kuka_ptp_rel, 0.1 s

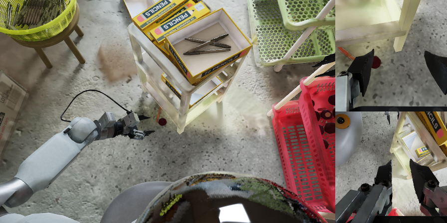R joints -80 -47 34 82 83 26 -82, 433 -280 699, -5 63 -78, 97 23 12, 22. L joints 54 -40 10 -85 -28 4 35, 399 140 198, 33 -72 -61, -88 -48 8, 63. Camera 115 38 1232, 32 3 -95, 11 -99 0

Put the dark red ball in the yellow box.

R: GRIP(22.5)
L: PTP_REL {A1 -3.13, A2 -2.42, A3 2.07, A4 3.29, A5 2.95, A6 1.69, A7 0.63}
L: GRIP(64.0)
